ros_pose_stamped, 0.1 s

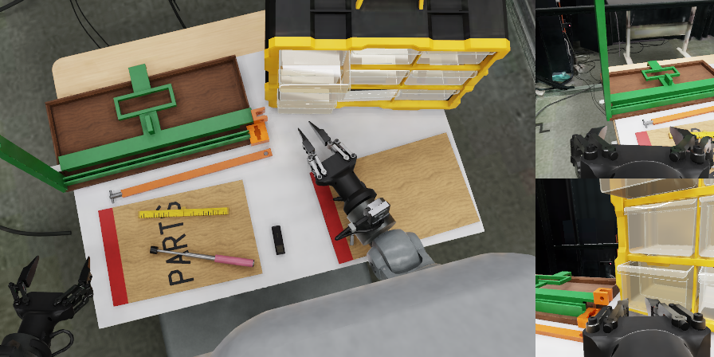R 433 -161 66, 94 30 -15, 31 -95 -1, 26. L 286 322 169, 78 -24 -58, -27 -96 3, 89. Camera 120 1 1197, 20 -5 -98, -25 -97 0
right_pose: {position: {x: 0.4331, y: -0.1614, z: 0.0661}, orientation: {x: -0.748, y: -0.116, z: -0.645, w: 0.104}}
right_gripper: {position: 0.0262}
left_pose: {position: {x: 0.2861, y: 0.3222, z: 0.1694}, orientation: {x: 0.882, y: -0.115, z: 0.451, w: 0.078}}
left_gripper: {position: 0.0894}

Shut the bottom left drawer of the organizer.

right_pose: {position: {x: 0.4719, y: -0.1716, z: 0.0690}, orientation: {x: -0.746, y: -0.116, z: -0.648, w: 0.102}}
right_gripper: {position: 0.0256}
